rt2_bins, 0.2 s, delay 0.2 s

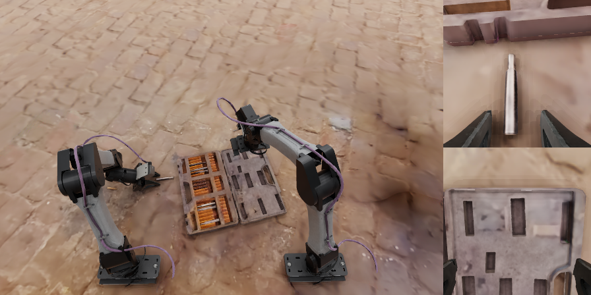R 425 -107 113, 31 7 -95, 23 -97 1, 90. L 335 272 13, 12 -81 -58, -99 -13 -2, 38. Camera -121 0 933, 56 0 -83, -1 -100 0

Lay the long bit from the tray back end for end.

0 128 128 128 128 128 128 0 128 128 128 127 128 128 147
